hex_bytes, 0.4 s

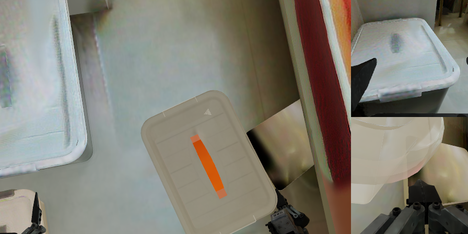R 259 1153 34, -11 60 79, 81 -41 43, 0. L -318 872 23, -3 26 96, 100 2 2, 101. Camera 1258, 0 98 19, 100 0 0

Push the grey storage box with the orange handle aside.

7FD7F8818800800800FFF800800800800800800000
